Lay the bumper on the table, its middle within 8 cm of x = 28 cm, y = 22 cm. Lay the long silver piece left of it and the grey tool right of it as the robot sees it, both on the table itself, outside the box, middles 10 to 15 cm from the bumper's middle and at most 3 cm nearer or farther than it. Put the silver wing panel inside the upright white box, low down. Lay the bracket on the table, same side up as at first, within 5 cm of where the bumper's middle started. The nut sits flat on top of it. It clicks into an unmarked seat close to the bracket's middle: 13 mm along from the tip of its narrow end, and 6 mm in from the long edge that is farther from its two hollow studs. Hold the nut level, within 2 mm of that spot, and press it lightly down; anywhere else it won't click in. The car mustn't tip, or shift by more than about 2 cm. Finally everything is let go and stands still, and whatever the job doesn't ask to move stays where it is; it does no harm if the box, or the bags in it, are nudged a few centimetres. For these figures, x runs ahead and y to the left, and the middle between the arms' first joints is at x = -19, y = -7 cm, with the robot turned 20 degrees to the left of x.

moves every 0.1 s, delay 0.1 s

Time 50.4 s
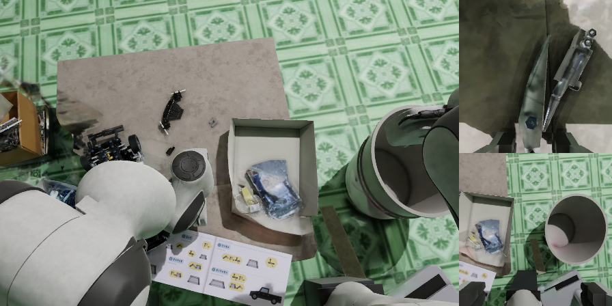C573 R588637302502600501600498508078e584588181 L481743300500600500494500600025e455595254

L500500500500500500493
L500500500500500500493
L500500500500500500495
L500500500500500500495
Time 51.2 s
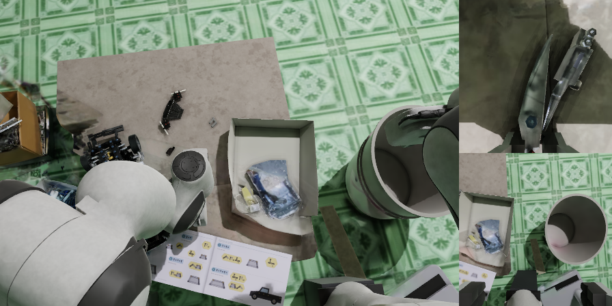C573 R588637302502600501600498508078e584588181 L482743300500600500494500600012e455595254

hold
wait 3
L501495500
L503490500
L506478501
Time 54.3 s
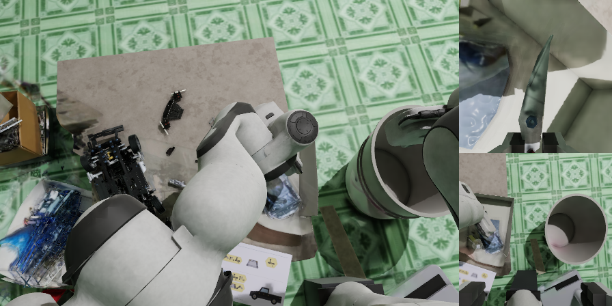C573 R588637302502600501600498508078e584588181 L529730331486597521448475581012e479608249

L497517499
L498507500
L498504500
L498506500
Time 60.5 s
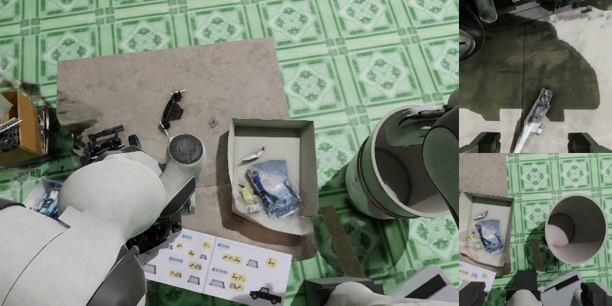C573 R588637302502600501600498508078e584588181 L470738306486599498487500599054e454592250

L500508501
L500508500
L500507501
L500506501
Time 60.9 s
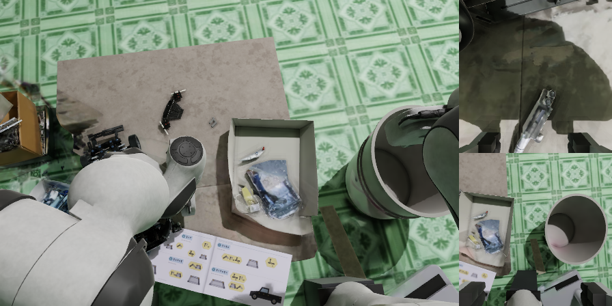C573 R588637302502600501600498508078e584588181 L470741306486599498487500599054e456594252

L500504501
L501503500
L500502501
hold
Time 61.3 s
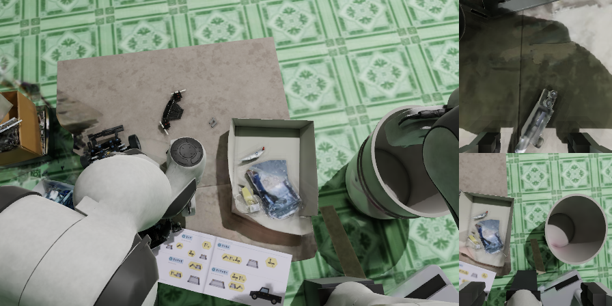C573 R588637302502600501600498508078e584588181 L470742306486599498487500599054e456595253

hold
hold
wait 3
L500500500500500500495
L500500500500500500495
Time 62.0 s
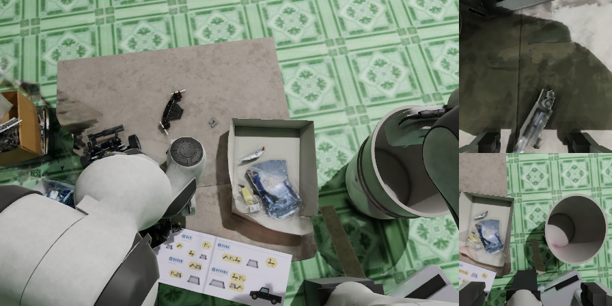C573 R588637302502600501600498508078e584588181 L470743307486599498487500599052e456595253

L500500500500500500495
L500500500500500500495
L500500500500500500495
L500500500500500500495
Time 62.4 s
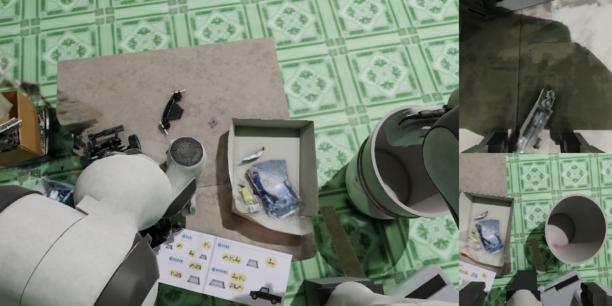C573 R588637302502600501600498508078e584588181 L470743307486599498487500599040e456595254

L500500500500500500495
L500500500500500500495
L500500500500500500495
L500500500500500500495
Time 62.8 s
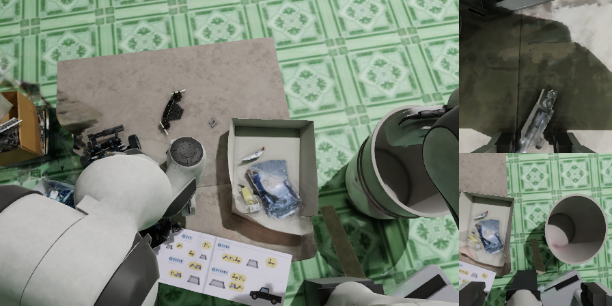C573 R588637302502600501600498508078e584588181 L470743307486599498487500599031e456595254

L500500500500500500495
L500500500500500500495
L500500500500500500495
L500500500500500500495
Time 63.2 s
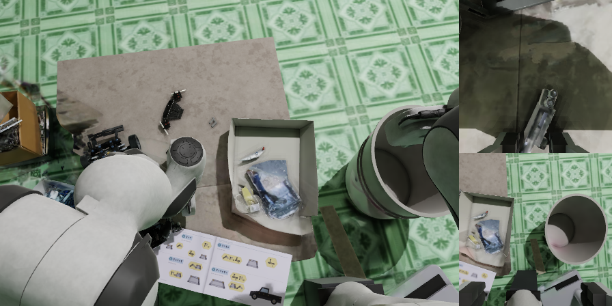C573 R588637302502600501600498508078e584588181 L470743307486599498487500599017e456595254

L500500500500500500495
L500500500500500500495
L500500500500500500495
L500500500500500500495
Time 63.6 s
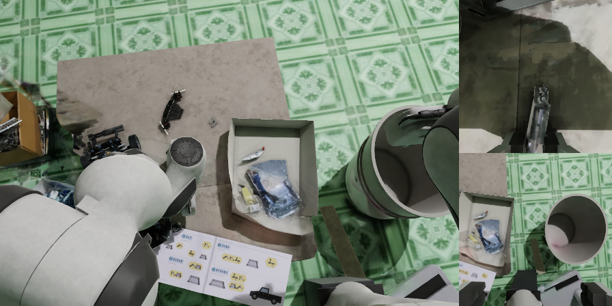C573 R588637302502600501600498508078e584588181 L470743307486599498487500599013e456595254

L500500500500500500495
L500500500500500500495
L500500500500500500509
hold
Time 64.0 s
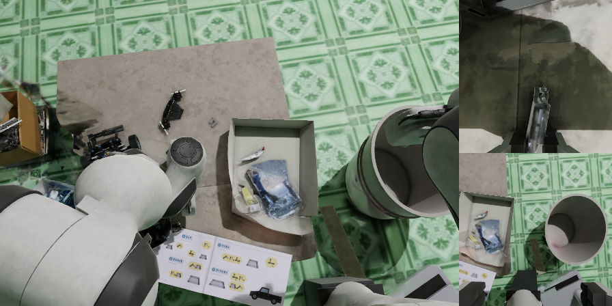C573 R588637302502600501600498508078e584588181 L470743307486599498487500599013e456595254

hold
hold
L500495500500500500506
L500491500
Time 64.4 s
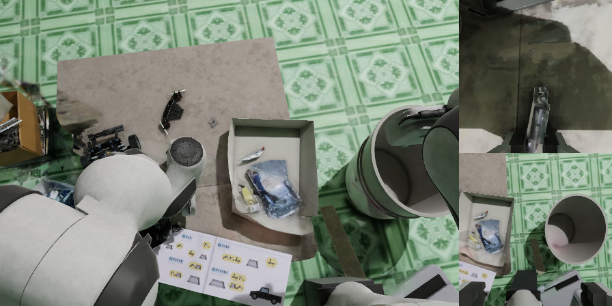C573 R588637302502600501600498508078e584588181 L470743307486599498487500599013e456595253

L497484508500497500500
L494480515500495500500
L491483526500493500500
L490488530499492500500
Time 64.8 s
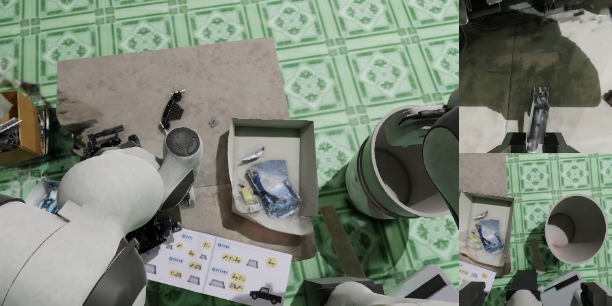C573 R588637302502600501600498508078e584588181 L469736312487599498482499598013e453593252

L491493529499493500500
L492495529500493500500
L491496530500492500500
L489497533499491500500
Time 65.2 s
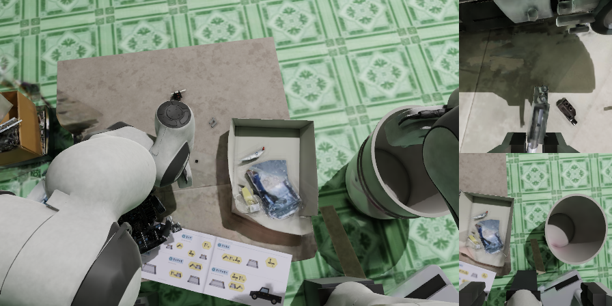C573 R588637302502600501600498508078e584588181 L464733326487599496469499595013e451594255

L493498523499495500500
L493498522500495500500
L490498525500492500500
L484497534499491501500
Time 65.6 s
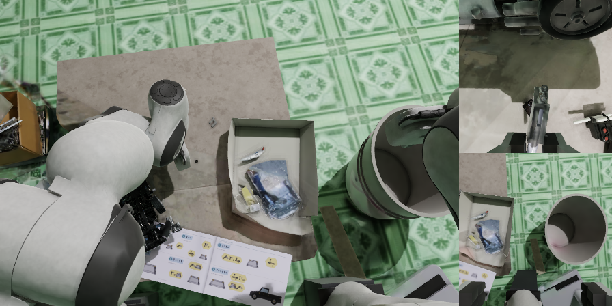C573 R588637302502600501600498508078e584588181 L461732335488599495461500592013e451597259

L490498522499495501500
L491499518500494500500
L485499521500492500500
L477499531500491500500
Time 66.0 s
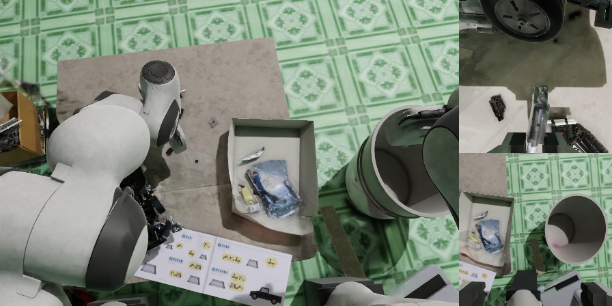C573 R588637302502600501600498508078e584588181 L456732346489599494451500587013e451601264

L486500520499495500500
L489501516499495500500
L483501519500492501500
L473500528500491501500
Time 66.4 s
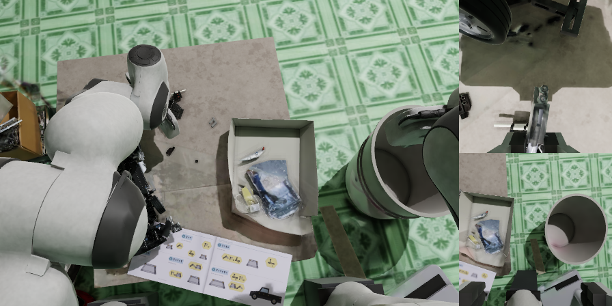C573 R588637302502600501600498508078e584588181 L448732356489599492441500581013e449606269

L482501518499494500500
L487502517499494500500
L484504520500493501500
L477505524500493501500
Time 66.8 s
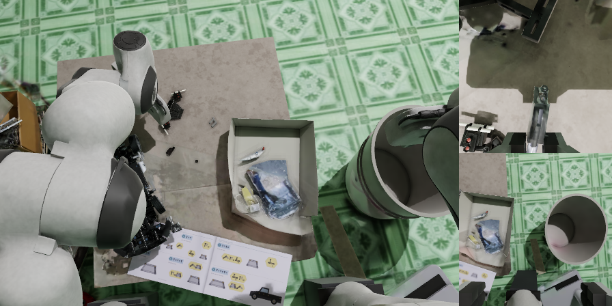C573 R588637302502600501600498508078e584588181 L441733364490599491434500575013e447610274

L486503514499495500500
L494505509499497500500
L496508508500497500500
L491511510500497500500
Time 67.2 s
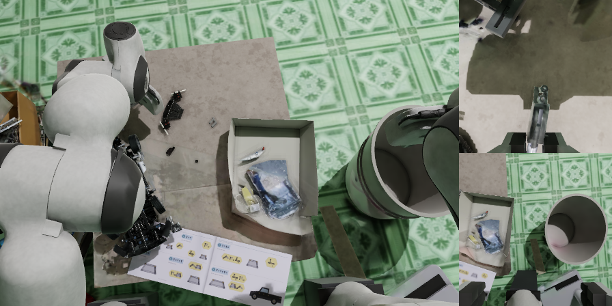C573 R588637302502600501600498508078e584588181 L435735370490599490429500570013e445615278

L491508508500497500500
L497502505
L500503501
L501506500
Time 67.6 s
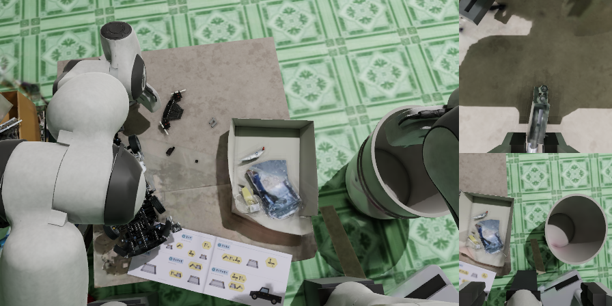C573 R588637302502600501600498508078e584588181 L433738372491599490427500568013e444619281

L499508501
L499507502
L499505502
L500504501
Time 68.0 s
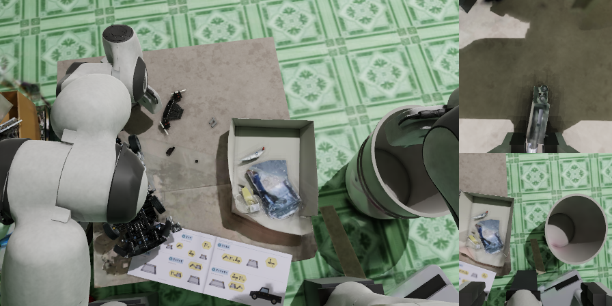C573 R588637302502600501600498508078e584588181 L432742372491599490427500568013e444621282

L500503501
hold
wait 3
L500500501500500501522
L500500500500500501522
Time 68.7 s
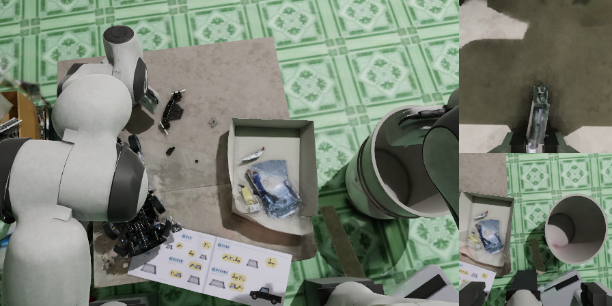C573 R588637302502600501600498508078e584588181 L432743372491599490427500568017e444622282

L500498500500500500513
L499494500
L500485498
L501479496
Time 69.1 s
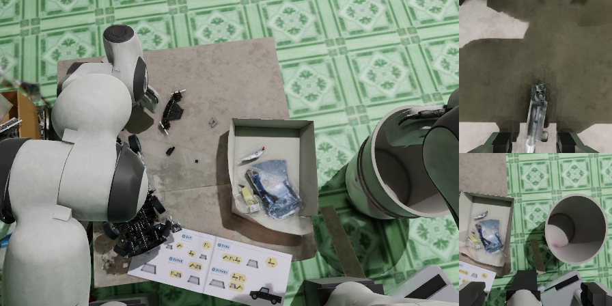C573 R588637302502600501600498508078e584588181 L432741373491599490427500568035e444621281

L507475487500500500500
L512476479501499500500
L517483471502499499500
L518490469
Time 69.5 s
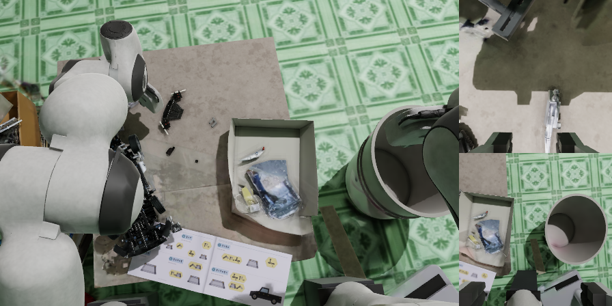C573 R588637302502600501600498508078e584588181 L436732368492599491426500567035e445612276

L515495471502500499500
L516497472503500498500
L517497470503499498500
L519499467502499498500
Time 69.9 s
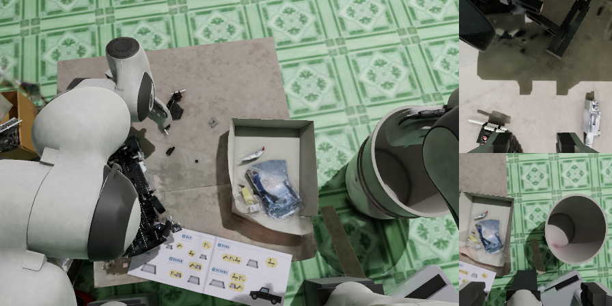C573 R588637302502600501600498508078e584588181 L443730356494600494426500567035e447604269

L512499481
L511501481501500499500
L513502477502499498500
L518503469502499498500
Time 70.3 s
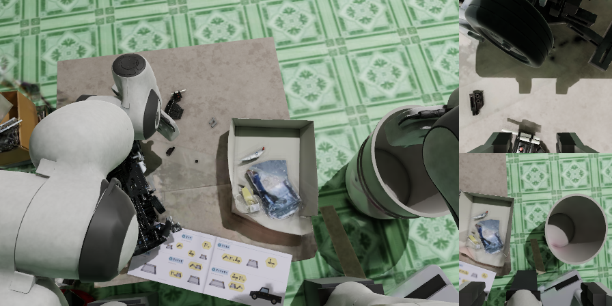C573 R588637302502600501600498508078e584588181 L449730347496600496426500567035e448600264

L512501479
L507501486501500499500
L508501487
L509501484
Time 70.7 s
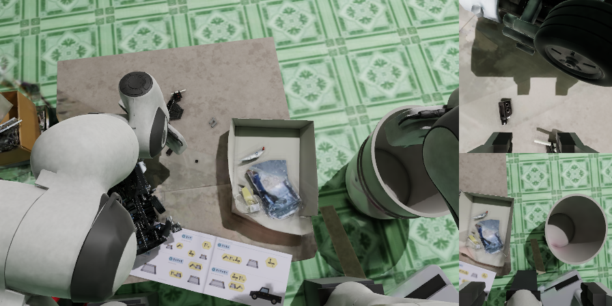C573 R588637302502600501600498508078e584588181 L454731337498600498425500567035e448597260

L507501488501500499500
L505500492
L504501492
L504500492
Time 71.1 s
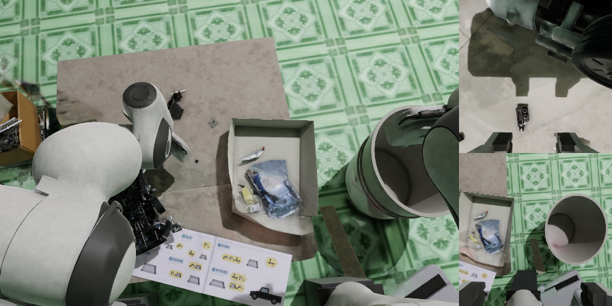C573 R588637302502600501600498508078e584588181 L457732334499600499425500567035e449595258

L504500493501499499500
L504500492
L503500493
L502499496
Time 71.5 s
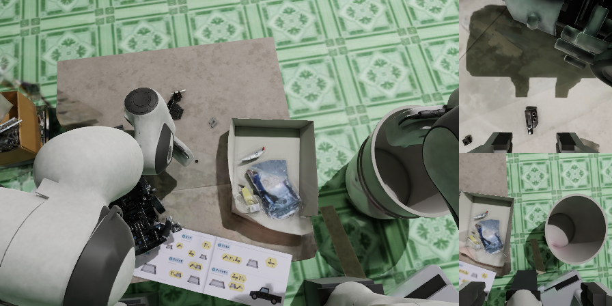C573 R588637302502600501600498508078e584588181 L458732331500600500425500566035e449595257

L501499498
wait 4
L501507500
L501515501
L500513501
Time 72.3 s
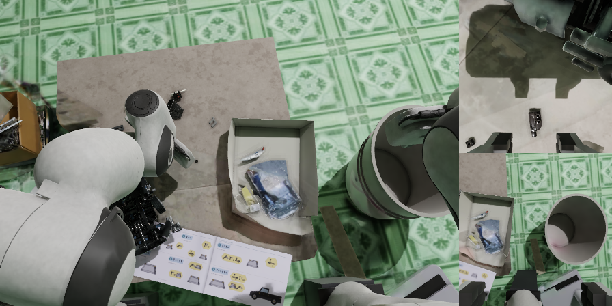C573 R588637302502600501600498508078e584588181 L459734331500600500425500566035e449595257

L500511502
L500508502
L500511501
L500511501
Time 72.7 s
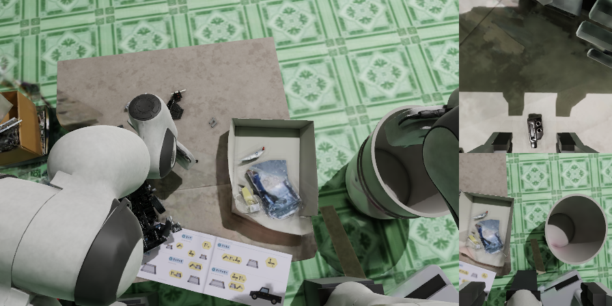C573 R588637302502600501600498508078e584588181 L459738331500600500425500566035e450598261

L500508501
L500507502
L500506502
L501506501
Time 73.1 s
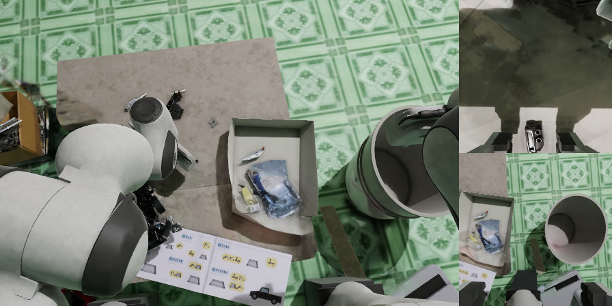C573 R588637302502600501600498508078e584588181 L458742331500600500425500566035e451600263

L500506501
L499504501
L500502501
hold
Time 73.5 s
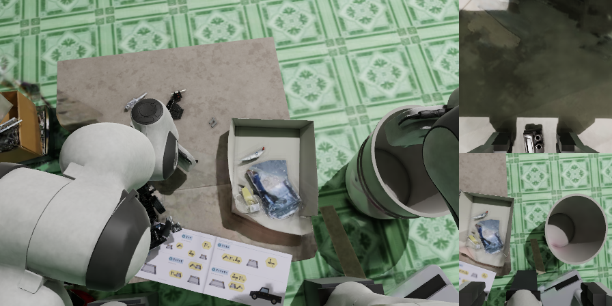C573 R588637302502600501600498508078e584588181 L458743331500600500425500566035e452601264

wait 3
L500500501500500500495
L500500501500500500495
L500500500500500500493
L500501500500500500493
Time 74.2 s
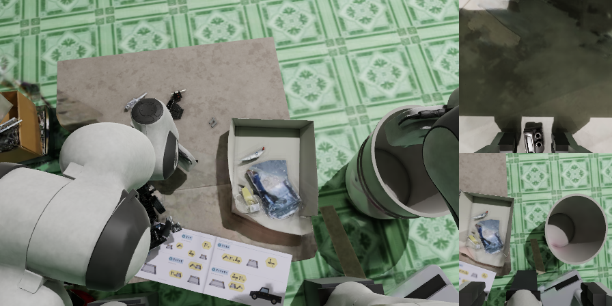C573 R588637302502600501600498508078e584588181 L459743331500600500425500566027e452601264

L500501500500500500495
L500500500500500500493
L500499500500500500495
L500500500500500500493
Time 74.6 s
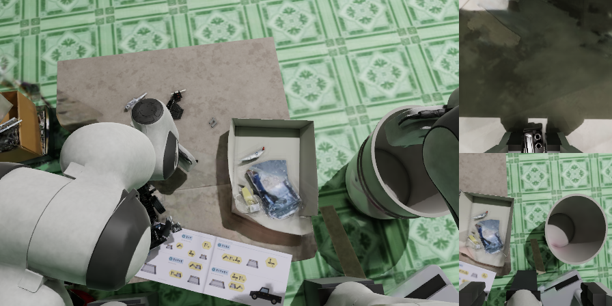C573 R588637302502600501600498508078e584588181 L459743331500600500425500566015e452601264

L500500500500500500494
L500500500500500500495
L500500500500500500495
L500500500500500500506
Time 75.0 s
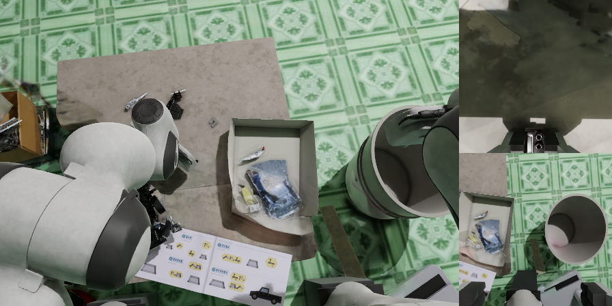C573 R588637302502600501600498508078e584588181 L459743331500600500425500566013e452601264

hold
hold
hold
L500495500
L500491500
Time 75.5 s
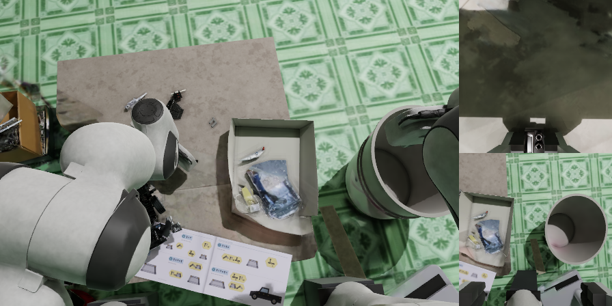C573 R588637302502600501600498508078e584588181 L459743331500600500425500566013e452600263

L506483495
L512479491500501500500
L524476484500502501500
L529476479
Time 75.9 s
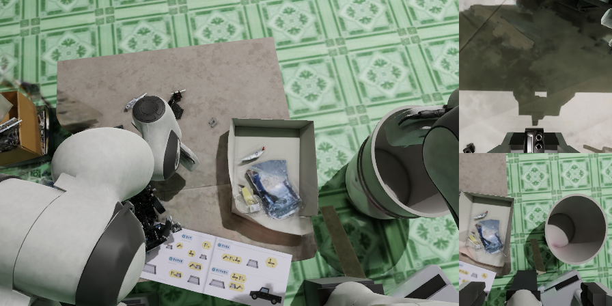C573 R588637302502600501600498508078e584588181 L463736329501600500426500567013e451597258

L530482476500501501500
L525487477500502500500
L520491479
L518492476500501501500
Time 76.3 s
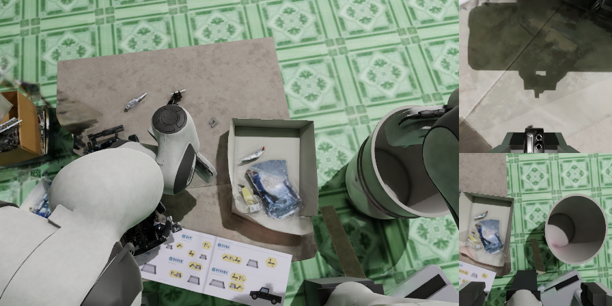C573 R588637302502600501600498508078e584588181 L475729320501600500428501569013e453591249

L517492470500502501500
L514493470
L511496470501501500500
L509501468500502500500
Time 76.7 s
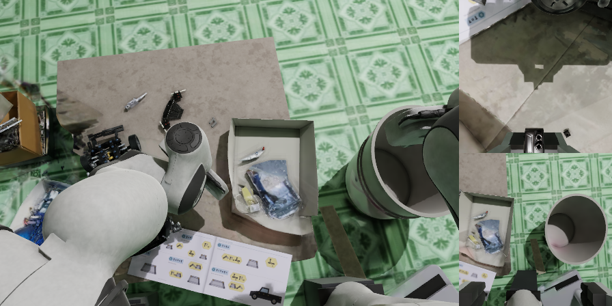C573 R588637302502600501600498508078e584588181 L482726308500600500429501571013e452587242

L506503472
L506510479501501500500
L505518483
L504517488
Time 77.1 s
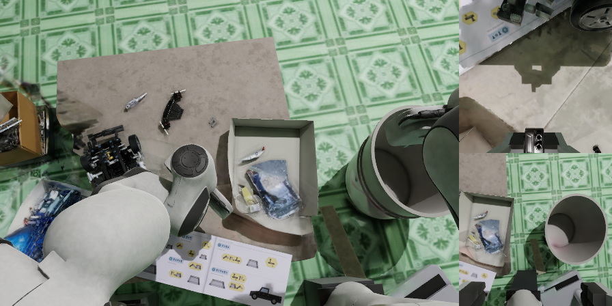C573 R588637302502600501600498508078e584588181 L485729297500600500431500572013e452586239

L502516496
L500514501
L500518500
L501515500
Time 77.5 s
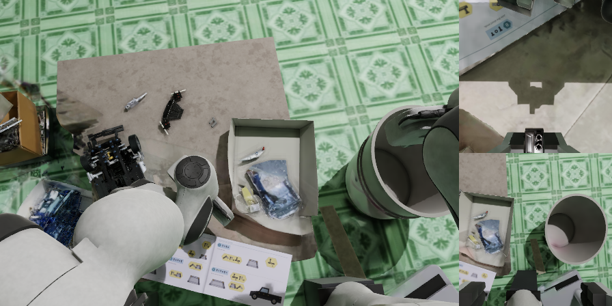C573 R588637302502600501600498508078e584588181 L485736295500600500431500572013e457590243

L502507500
L500506501
L500507501
L501509501
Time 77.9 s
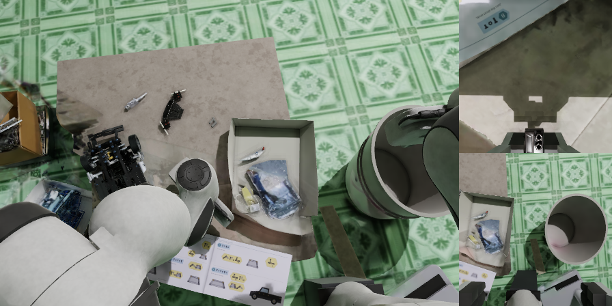C573 R588637302502600501600498508078e584588181 L485740295500600500431500572013e459592246

L501508501
L501507500
L500505500
L501504500
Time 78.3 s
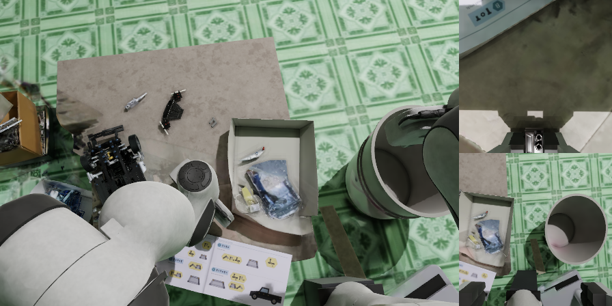C573 R588637302502600501600498508078e584588181 L485743295500600500431500572013e461594248

L501502501
hold
hold
hold
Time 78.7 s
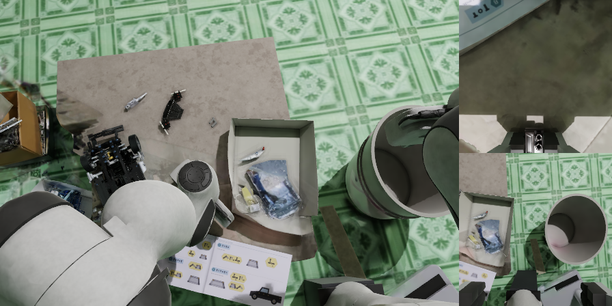C573 R588637302502600501600498508078e584588181 L485743295500600500431500572013e461595249

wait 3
L500500500500500500514
L500500500500500500514
L500497500500500500510
L500494500
L499486502500502500500
